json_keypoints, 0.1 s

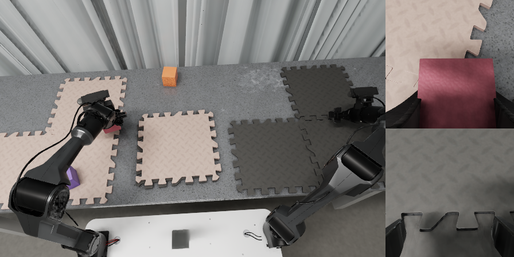R 377 -637 49, 60 -2 -80, -2 -100 1, 87. L 397 256 80, 53 15 -83, 27 -96 -1, 54. Camera -104 -34 795, 52 -2 -85, -7 -100 -2
{"right": {"points": [304.1, -635.3, 144.8, 377.6, -583.8, 48.7, 375.6, -691.1, 49.6]}, "left": {"points": [333.4, 237.6, 180.0, 406.9, 220.0, 79.7, 387.1, 291.8, 80.2]}}

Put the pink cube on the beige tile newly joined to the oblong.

{"right": {"points": [304.2, -635.3, 144.9, 377.7, -583.7, 48.8, 375.7, -691.4, 49.8]}, "left": {"points": [351.3, 249.5, 178.7, 425.9, 236.4, 79.4, 404.5, 302.7, 79.0]}}
